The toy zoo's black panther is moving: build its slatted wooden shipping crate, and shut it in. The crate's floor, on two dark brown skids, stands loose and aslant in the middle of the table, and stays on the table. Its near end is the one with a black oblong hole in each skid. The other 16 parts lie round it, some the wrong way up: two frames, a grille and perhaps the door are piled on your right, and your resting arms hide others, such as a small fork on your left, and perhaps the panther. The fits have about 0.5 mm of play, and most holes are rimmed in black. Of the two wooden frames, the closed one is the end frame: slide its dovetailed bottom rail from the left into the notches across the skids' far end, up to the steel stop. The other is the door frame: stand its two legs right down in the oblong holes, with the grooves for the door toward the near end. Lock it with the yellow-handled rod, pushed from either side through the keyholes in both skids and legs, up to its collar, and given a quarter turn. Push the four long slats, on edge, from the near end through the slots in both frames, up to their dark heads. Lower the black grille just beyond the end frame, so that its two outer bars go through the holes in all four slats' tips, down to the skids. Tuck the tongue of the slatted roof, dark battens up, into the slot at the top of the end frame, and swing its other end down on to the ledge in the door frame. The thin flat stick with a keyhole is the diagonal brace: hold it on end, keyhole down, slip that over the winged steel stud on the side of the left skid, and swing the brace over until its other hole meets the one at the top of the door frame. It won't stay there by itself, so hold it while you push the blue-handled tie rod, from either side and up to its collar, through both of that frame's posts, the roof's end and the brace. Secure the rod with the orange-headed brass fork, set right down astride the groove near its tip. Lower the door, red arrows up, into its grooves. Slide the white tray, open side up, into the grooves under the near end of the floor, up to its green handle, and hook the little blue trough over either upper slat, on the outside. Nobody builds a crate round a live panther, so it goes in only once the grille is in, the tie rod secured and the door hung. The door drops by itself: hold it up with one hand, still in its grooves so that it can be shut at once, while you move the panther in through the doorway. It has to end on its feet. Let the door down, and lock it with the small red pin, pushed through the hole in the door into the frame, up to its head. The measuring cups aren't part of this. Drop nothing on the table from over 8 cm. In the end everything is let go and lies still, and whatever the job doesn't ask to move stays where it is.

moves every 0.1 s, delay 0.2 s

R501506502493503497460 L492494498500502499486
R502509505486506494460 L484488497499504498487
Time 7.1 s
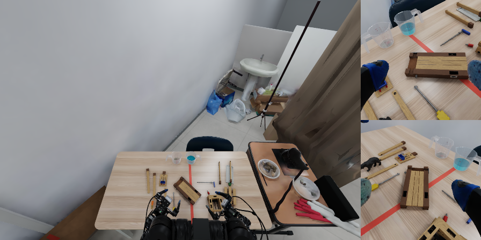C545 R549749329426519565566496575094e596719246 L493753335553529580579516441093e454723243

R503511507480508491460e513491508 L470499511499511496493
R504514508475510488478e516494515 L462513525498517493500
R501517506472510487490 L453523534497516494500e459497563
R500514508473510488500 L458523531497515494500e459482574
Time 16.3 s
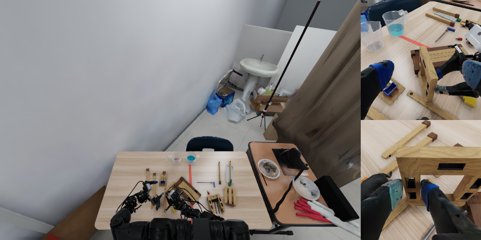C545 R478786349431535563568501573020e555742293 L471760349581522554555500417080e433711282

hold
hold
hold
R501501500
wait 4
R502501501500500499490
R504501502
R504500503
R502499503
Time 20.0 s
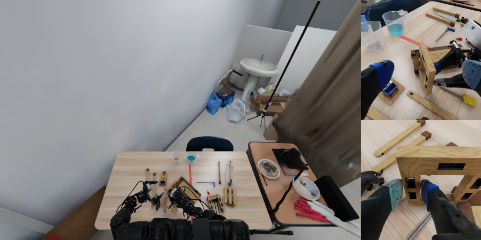C545 R481787352431536563567500574020e557742294 L471760349581522554555500417080e433711282

R506501508
R506500508
R507500508
R507500508
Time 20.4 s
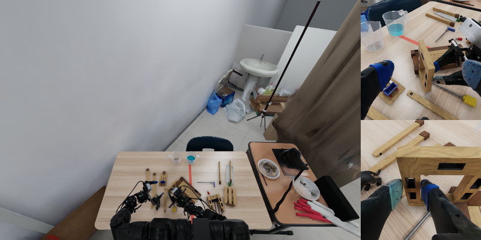C545 R482787353431536563567501574020e558742295 L471760349581522554555500417080e433711282

R506500508
R506500508
R506500508
R506500508
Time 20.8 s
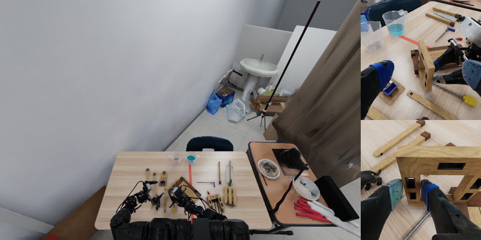C545 R482786353430535562566502575020e558741295 L471760349581522554555500417080e433711282

R506500507
R506500507
R506500507
R501500503
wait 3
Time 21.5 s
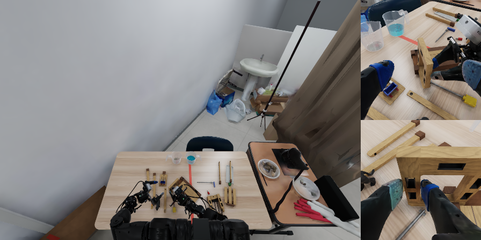C545 R484787355431536563568500573020e558741296 L471760349581522554555500417080e433711282

hold
R500500499500500501514
R500501499500500500512
R500501499500500500509
hold
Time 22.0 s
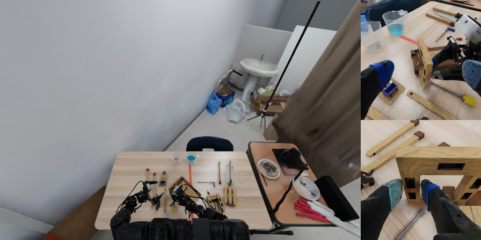C545 R485787355432536564568500573031e558741296 L471760349581522554555500417080e433711282

hold
hold
L502513500496498505460
L505525500491496510460
